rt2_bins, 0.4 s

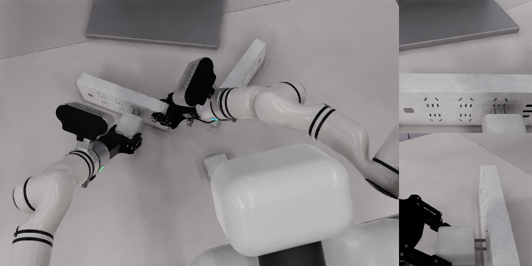R 461 71 76, 44 60 -67, 81 -59 1, 28. L 433 156 53, 56 -41 -72, -58 -81 2, 47. Camera -40 108 1031, 41 -10 -91, -24 -97 0

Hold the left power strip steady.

0 127 128 128 129 128 129 197 124 131 126 129 126 126 118
